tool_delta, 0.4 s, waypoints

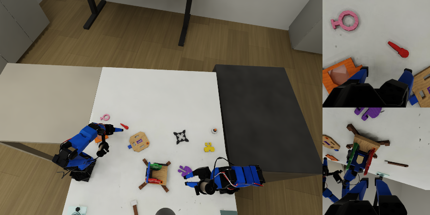R 117 678 51, -76 65 -4, 24 23 -94, 15. L -222 784 287, 13 95 28, 99 -15 4, 59. Camera 824, 2 88 47, 100 -2 0

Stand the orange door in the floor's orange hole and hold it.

L505468494507485561501
